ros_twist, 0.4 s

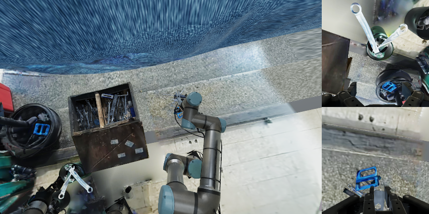R 367 -442 206, 8 7 -99, 21 97 8, 24. L 373 370 421, 48 1 -87, 0 100 1, 88. Camera 220 -188 1347, 21 -12 -97, -53 -85 -1

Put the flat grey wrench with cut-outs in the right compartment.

right_twist: {linear: {x: 0.034, y: 0.048, z: 0.094}, angular: {x: -0.01, y: 0.02, z: -0.04}}
right_gripper: {position: 0.000}
left_twist: {linear: {x: 0.000, y: 0.000, z: 0.000}, angular: {x: 0.00, y: 0.00, z: 0.00}}
left_gripper: {position: 0.088}
